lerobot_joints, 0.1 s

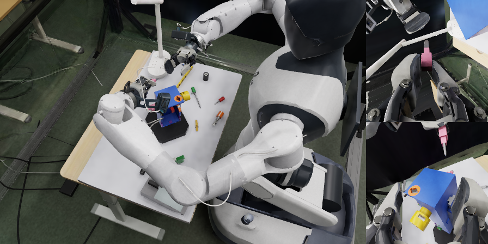R joints 5 -34 -17 -107 14 -30 5, 426 -2 335, 18 98 -8, 93 -19 -30, 69. L joints 22 -49 -36 -72 135 -13 79, 479 99 361, -9 -91 -41, 13 40 -91, 13. Camera 110 743 1244, 19 -51 -84, -94 -35 0
{"right_j1.pos": 5.2, "right_j2.pos": -33.6, "right_j3.pos": -17.0, "right_j4.pos": -106.6, "right_j5.pos": 13.6, "right_j6.pos": -29.5, "right_j7.pos": 5.1, "right_grip.pos": 55, "left_j1.pos": 21.9, "left_j2.pos": -48.5, "left_j3.pos": -36.4, "left_j4.pos": -72.4, "left_j5.pos": 134.9, "left_j6.pos": -12.7, "left_j7.pos": 79.3, "left_grip.pos": 10}

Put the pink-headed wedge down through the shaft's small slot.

{"right_j1.pos": 5.2, "right_j2.pos": -33.6, "right_j3.pos": -17.0, "right_j4.pos": -106.6, "right_j5.pos": 13.6, "right_j6.pos": -29.5, "right_j7.pos": 5.1, "right_grip.pos": 55, "left_j1.pos": 16.0, "left_j2.pos": -48.0, "left_j3.pos": -32.1, "left_j4.pos": -72.4, "left_j5.pos": 139.6, "left_j6.pos": -9.1, "left_j7.pos": 79.7, "left_grip.pos": 0}
